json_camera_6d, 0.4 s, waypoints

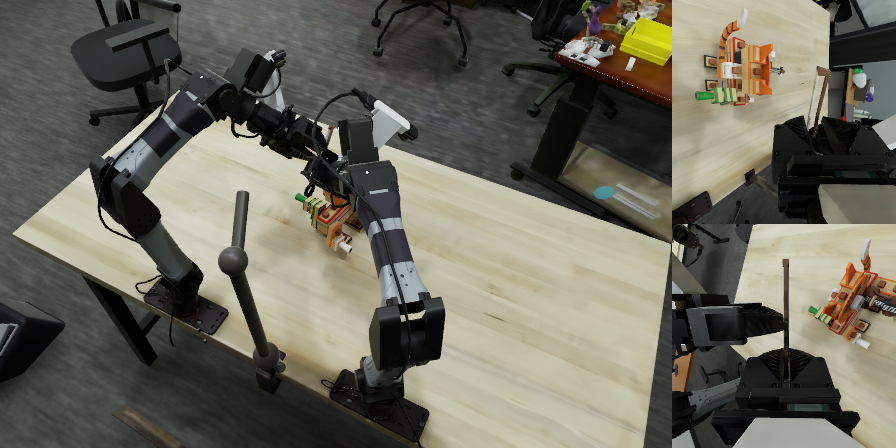R -41 -98 1054, -44 -10 89, 79 42 44, 8. L -37 -147 1068, 79 41 45, 55 -16 -82, 31. Camera 1064, 0 -63 -78
{"right": {"position": [-0.041, -0.098, 1.054], "rotation": [0.422, -0.900, 0.109, 0.790, 0.424, 0.443], "gripper": 0.008}, "left": {"position": [-0.037, -0.147, 1.068], "rotation": [0.266, -0.896, 0.356, 0.550, -0.163, -0.819], "gripper": 0.031}}

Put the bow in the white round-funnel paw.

{"right": {"position": [-0.029, -0.087, 1.060], "rotation": [0.447, -0.891, 0.073, 0.814, 0.440, 0.379], "gripper": 0.000}, "left": {"position": [-0.107, -0.171, 1.055], "rotation": [0.172, -0.920, 0.353, 0.655, -0.161, -0.738], "gripper": 0.031}}
